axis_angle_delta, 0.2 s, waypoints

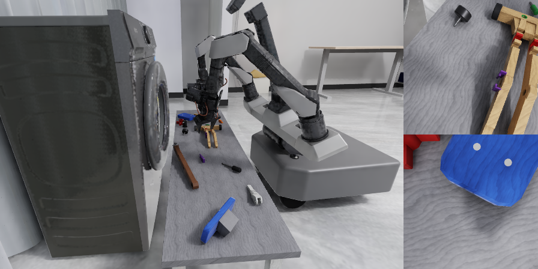R 264 -343 354, 1 0 -100, -35 -93 0, 33. L 310 64 403, 5 -47 -88, -94 -33 12, 55. Camera 451 1023 770, -12 -92 -37, -99 13 -1

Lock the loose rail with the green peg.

right position: 0.2 -0.5 -2.1; rotation: 0.73 -0.46 -0.50 0.9; gripper: 0.0
left position: 0.0 0.0 0.0; rotation: -0.63 -0.48 -0.61 0.4; gripper: 5.7
